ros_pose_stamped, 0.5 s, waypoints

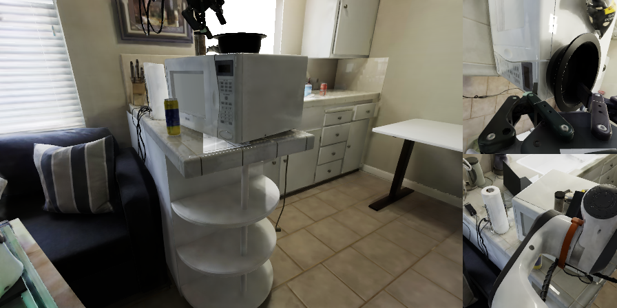R 645 -104 379, 63 -9 -77, 76 -11 64, 66. Camera 59 -628 271, 73 58 -36, 62 -78 -1
pose: {position: {x: 0.6455, y: -0.1043, z: 0.3789}, orientation: {x: 0.710, y: 0.617, z: 0.223, w: 0.254}}
gripper: {position: 0.0659}

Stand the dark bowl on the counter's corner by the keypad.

pose: {position: {x: 0.6704, y: -0.1079, z: 0.3597}, orientation: {x: 0.714, y: 0.612, z: 0.220, w: 0.260}}
gripper: {position: 0.0661}
